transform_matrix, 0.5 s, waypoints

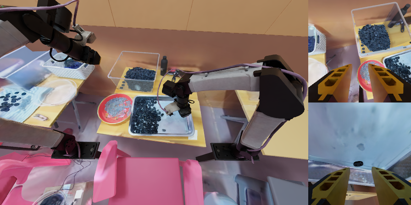R 220 -162 30, 9 -21 -97, 94 33 1, 48. L 357 297 272, 57 -16 -81, -28 -96 0, 35. Camera -81 4 558, 56 0 -83, 1 -100 0
right matrix: -0.317 0.945 0.085 0.220 0.921 0.328 -0.209 -0.162 -0.226 0.012 -0.974 0.030; gripper: 0.048
left matrix: 0.774 -0.281 0.568 0.357 -0.229 -0.960 -0.164 0.297 0.591 -0.003 -0.807 0.272; gripper: 0.035

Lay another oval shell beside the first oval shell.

right matrix: -0.329 0.941 0.076 0.220 0.913 0.337 -0.232 -0.169 -0.244 -0.007 -0.970 0.010
